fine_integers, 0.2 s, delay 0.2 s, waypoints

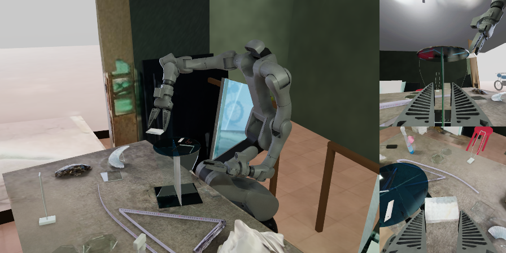R 591 20 330, 37 38 -85, 71 -71 0, 82. L 378 225 164, 96 -9 27, -9 -100 -1, 39. Camera 1006 1690 959, -32 -88 -34, -94 34 0
59133,2013,32952,-26157,-10860,-7506,8243,37802,22537,16402,18563,-1003,24532,3938

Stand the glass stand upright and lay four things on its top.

58955,7396,34952,-26419,-10738,-7196,7908,37725,22524,16334,18665,-1013,24435,3980
